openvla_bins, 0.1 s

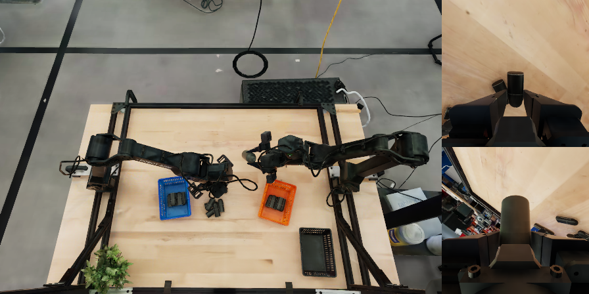R 107 38 980, -86 3 51, 16 96 21, 38. L -15 120 1009, 32 21 92, 72 -68 -9, 20. Camera 1031, 0 -41 -91

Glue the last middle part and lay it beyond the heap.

129 130 130 116 132 135 0 126 129 128 123 120 125 0
